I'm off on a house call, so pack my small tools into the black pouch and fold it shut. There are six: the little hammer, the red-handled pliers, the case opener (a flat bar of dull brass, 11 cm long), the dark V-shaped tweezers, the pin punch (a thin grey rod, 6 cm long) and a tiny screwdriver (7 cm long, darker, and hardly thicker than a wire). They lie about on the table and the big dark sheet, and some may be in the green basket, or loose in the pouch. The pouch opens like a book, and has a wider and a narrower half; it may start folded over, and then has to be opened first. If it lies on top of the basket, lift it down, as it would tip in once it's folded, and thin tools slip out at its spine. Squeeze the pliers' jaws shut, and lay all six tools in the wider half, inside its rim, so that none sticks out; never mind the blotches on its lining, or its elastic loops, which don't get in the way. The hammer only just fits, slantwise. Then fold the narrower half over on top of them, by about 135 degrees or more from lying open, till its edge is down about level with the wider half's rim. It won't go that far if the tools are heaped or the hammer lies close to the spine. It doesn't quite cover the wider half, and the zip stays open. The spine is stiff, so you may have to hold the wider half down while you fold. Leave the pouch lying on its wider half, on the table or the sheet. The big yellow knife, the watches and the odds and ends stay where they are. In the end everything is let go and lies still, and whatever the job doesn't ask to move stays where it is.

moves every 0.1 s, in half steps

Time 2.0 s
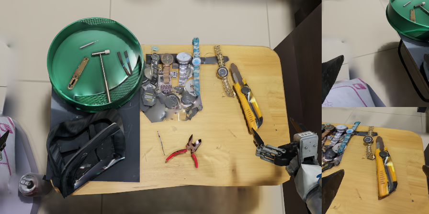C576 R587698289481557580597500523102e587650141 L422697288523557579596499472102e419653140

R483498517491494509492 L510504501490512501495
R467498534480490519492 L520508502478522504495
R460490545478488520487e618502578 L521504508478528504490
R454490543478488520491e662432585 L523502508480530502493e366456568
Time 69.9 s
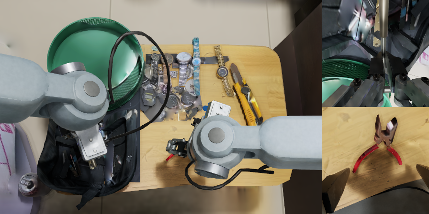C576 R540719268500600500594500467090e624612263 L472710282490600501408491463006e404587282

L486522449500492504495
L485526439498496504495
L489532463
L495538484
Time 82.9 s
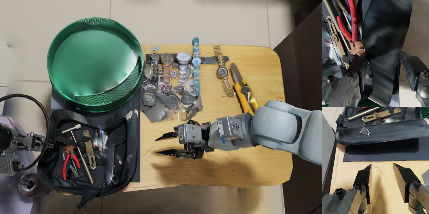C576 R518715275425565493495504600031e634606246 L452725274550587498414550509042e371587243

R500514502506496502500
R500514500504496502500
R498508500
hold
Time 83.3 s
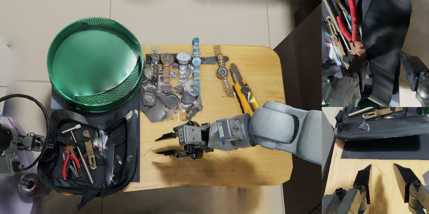C576 R518717275424565493492502600031e633607248 L452725274550587497414550509042e371587243

hold
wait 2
R484508499
R468518497
R460520495
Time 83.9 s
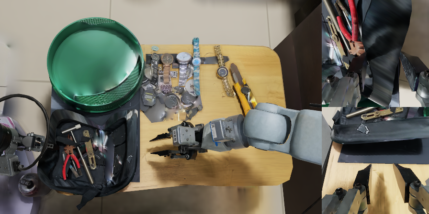C576 R514719275424565493493502600031e631608252 L452725274550587497414550509042e371587243

R462520495
R466514495
R468510495
R470502498
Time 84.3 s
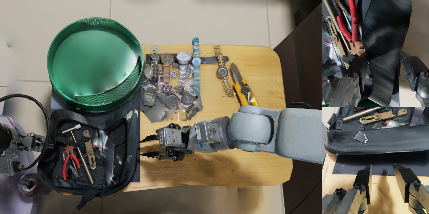C576 R508722274424565493493502600031e627611259 L452725274550587497414550509042e371587243

R472494496
R474480496e486486519
R476472494e489480515
R472462496
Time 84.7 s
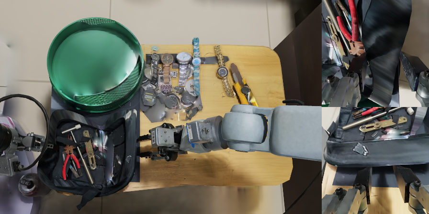C576 R503719274425565493493502600031e625609263 L451725274550587497414550509042e371587243

R460452493
R448450492
R444456492
R442464491
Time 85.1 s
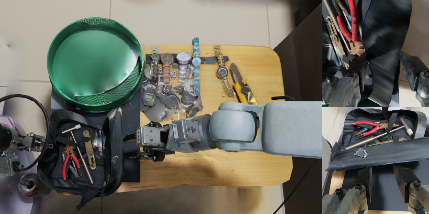C576 R493711273424565493493502600030e621607267 L451725274550587497414550509042e371587243

R441468491
R439480489
R439488489
R441500487
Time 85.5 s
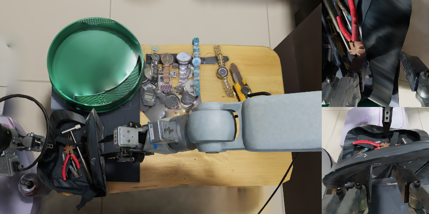C576 R483708273424565494493502600030e615608274 L451725274550587497414550509042e371587243

R441508489
R447516490
R456520493
R466518493e457506531
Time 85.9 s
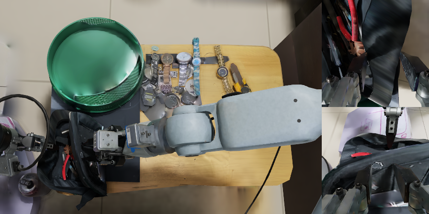C576 R471711271424565493493502600030e605613282 L451725274550587497414550509042e371587243

R476516496e460498527
R484516497
R486516499
R492512499
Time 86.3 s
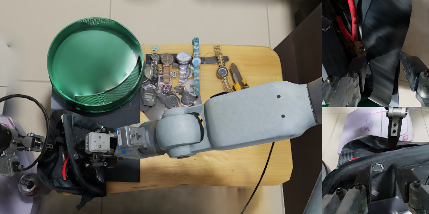C576 R467714270424564493492502600030e599614286 L451725274550587497414550509042e371587243

R494510500e477488514
R494510500e473486516
R496512500
R496512500
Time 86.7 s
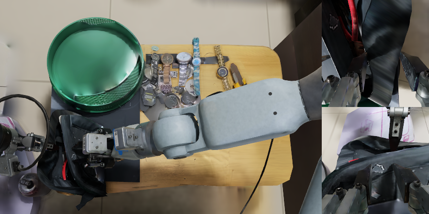C576 R466715270424564493492502600030e595613288 L451725274550587497414550510042e371587243

R494512500
R496512500e477492512
R498510500e479488510
R502508500
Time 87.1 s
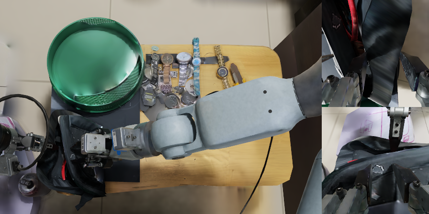C576 R465716270423564493492502600030e593611289 L451725274549587497414550510042e371587243

R502506500
R502506500
R502506500
R502506500
R502506500
R502506500
R502506500
R502506500
R502506500
R502506500
R502506500
R508488501 L504498500500500498522
R514470501 L504498500500500498521
R534438503 L486476501500500500519
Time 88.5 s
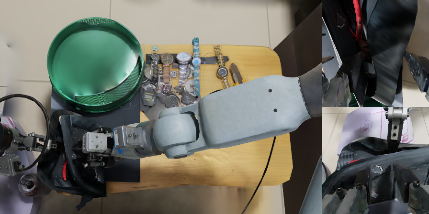C576 R467712270424565493493502600030e596607287 L452724273551586497415551509059e371586242

R548416502 L464458503500500504506
R558406505 L451446506
R560406503 L444446504
R552434504502500502530 L450462504e522434482
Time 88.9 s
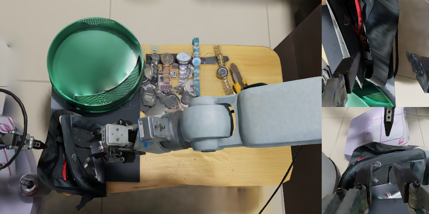C576 R479695272424564493493502600034e610594277 L444713273551586497415551510062e369579231

R538464503502500502530 L460478503e531434511
R530482498500500500520 L464490497
R522484500500500500506 L470494498
R518486499 L474494500e521468512
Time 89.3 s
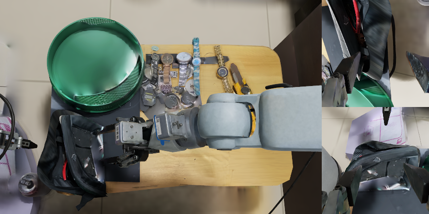C576 R484690272423564493493502600059e616591269 L440710273551586497415551510062e373570232

R516490499 L478494502e524466520
R514492499 L478498500
R512492499 L480500498
R512492499 L482498501
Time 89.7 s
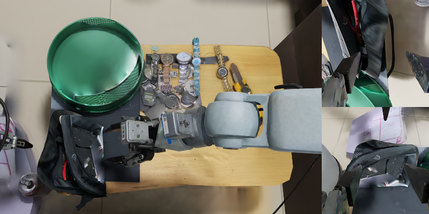C576 R487689272423564493493502600059e619589266 L438708273551586497414551509062e377566234

R512492499 L482498501e521476516
R510494499 L484498501e522474520
R504496500 L484502499
L488504499
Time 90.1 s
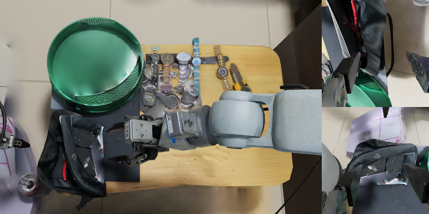C576 R488688272423564493493502600059e620589264 L437707273551586497414551510062e379563236

L490504499
L490504499
L490504499
L494504502
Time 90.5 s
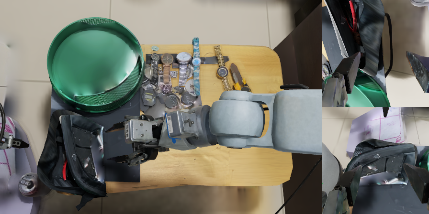C576 R488688272424564493493502600059e620589264 L436708273550586497414550509062e379563236

L496502500
hold
hold
hold
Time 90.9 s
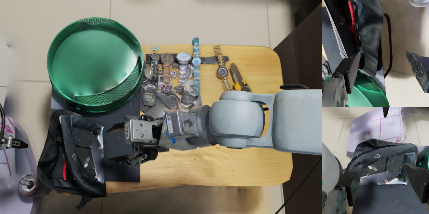C576 R488688272424564493493502600059e620589264 L435708273550587497414550509062e379563236

hold
hold
hold
hold
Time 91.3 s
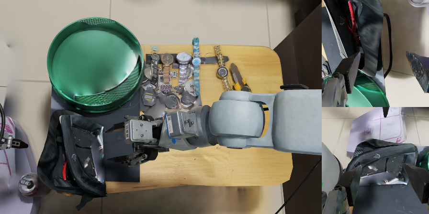C576 R488688272424564493493502600059e620589264 L435708273550587497414550509062e379563236

hold
hold
hold
hold
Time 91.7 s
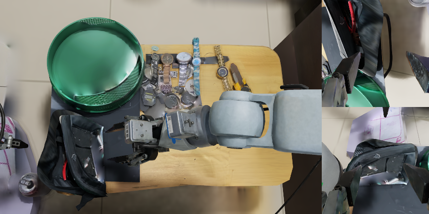C576 R488688272424564493493502600059e620589264 L435708273550587497414550509062e379563236

done
